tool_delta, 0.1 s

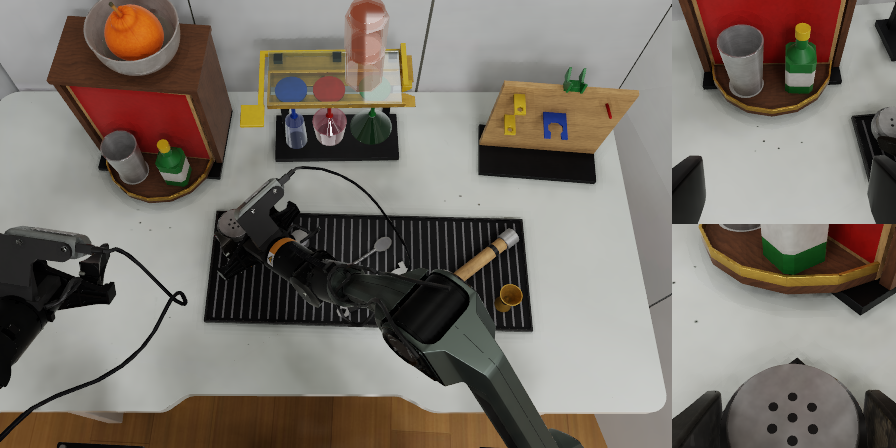R -169 953 402, -64 50 58, 68 2 73, 61. L -339 743 277, 11 57 81, 99 0 -14, 71. Camera 1001, 0 92 39, 100 0 0

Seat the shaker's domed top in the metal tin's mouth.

R509499494500500500492 L500500500500500500501
